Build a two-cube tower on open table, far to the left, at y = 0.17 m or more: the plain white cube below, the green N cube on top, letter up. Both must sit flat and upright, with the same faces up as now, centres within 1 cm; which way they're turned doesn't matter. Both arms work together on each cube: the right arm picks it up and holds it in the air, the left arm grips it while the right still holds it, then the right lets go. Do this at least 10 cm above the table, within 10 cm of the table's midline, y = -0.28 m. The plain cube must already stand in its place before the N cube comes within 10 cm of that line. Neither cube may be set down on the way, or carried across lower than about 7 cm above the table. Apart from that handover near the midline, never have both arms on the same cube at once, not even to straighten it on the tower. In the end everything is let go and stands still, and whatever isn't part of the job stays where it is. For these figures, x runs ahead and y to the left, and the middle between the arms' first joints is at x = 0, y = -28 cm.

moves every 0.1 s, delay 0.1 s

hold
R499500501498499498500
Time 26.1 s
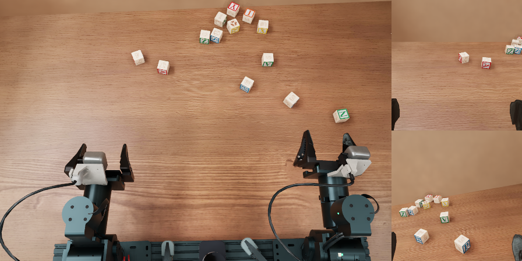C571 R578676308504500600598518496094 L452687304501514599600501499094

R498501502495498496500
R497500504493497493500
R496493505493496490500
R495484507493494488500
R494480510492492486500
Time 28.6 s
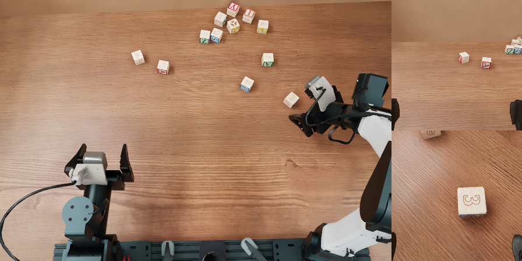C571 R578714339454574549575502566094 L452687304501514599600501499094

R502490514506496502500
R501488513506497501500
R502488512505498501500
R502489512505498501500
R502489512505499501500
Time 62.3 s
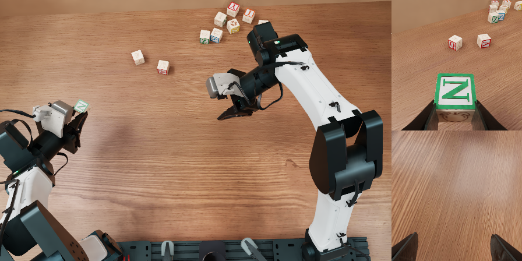C571 R517694330431570482475499597060 L432696329541534585589504455029

L452509506496476497490
L450508506496475497490
L450509505496475497490
L449508505496475497490
L448507506497475498490
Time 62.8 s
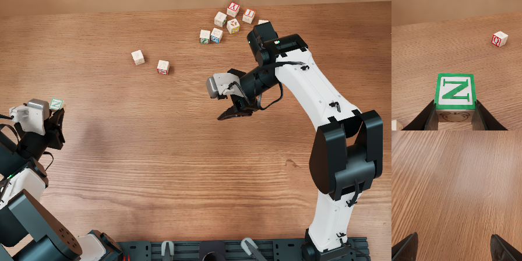C571 R517694330431570482475499597060 L415698331518536592598502480029

L445505508498475499490
L447508509499478500490
L452510509500482501490
L462509507500486500490
L472510506500490501490
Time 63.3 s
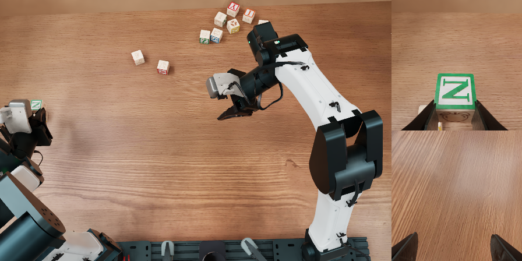C571 R517694330431570482475499597060 L400705333499538592600499502029

L477508506501493502490
L481509506501494502490
L482507505501495502490
L483504504501495502490
L484501504501495502490
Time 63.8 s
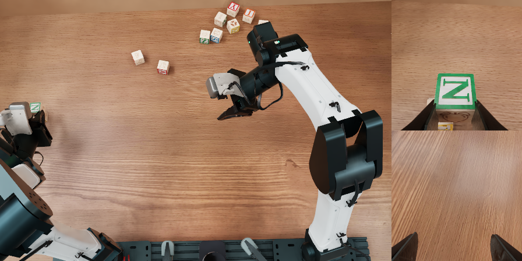C571 R517694330431570482475499597060 L397711334496539592600499505029

L485500504501495502490
L485500504501495502490
L486502504501495502490
L486503504501496502490
L487501504501496502490
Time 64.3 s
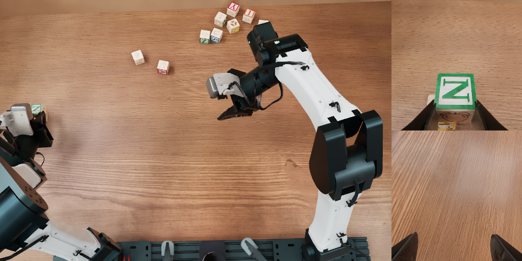C571 R517694330431570482475499597060 L397714334495539592600499505029

L487498503501496502490
L487494503502496502490
L487494503501496502490
L487495503501496502490
L487495503501496502490
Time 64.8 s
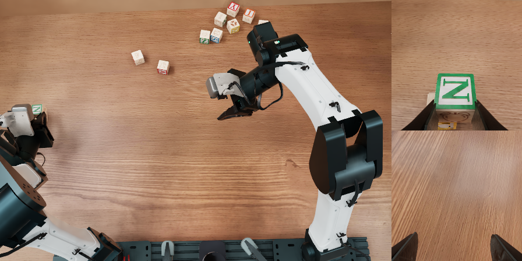C571 R517694330431570482475499597060 L396715334495539592600499505029

L489496502501496501490
L492497502501497501490
L496498501
L498499501
hold
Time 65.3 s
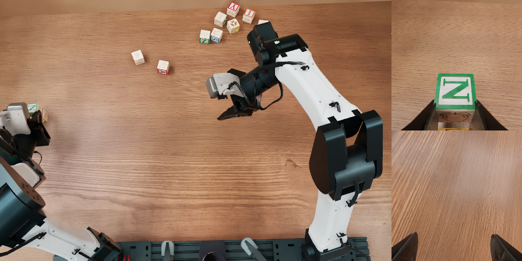C571 R517694330431570482475499597060 L393714335492538592600500509029

hold
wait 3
L501502500
L501504500499500499490
L501506499
L502506499
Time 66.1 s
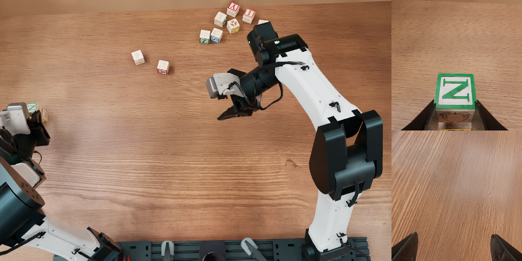C571 R517694330431570482475499597060 L393714335491537592600500509029

L502507499498500498490
L502506499
L502506499
L502507499498500498490
L503508498498500498490
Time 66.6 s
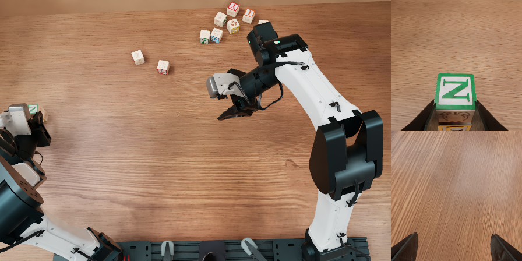C571 R517694330431570482475499597060 L393716335492539592600499509029

L503508498498500498490
L503509498497500498490
L503511498497500497490
L504512497497500497490
L500500500500500500490
L500500500
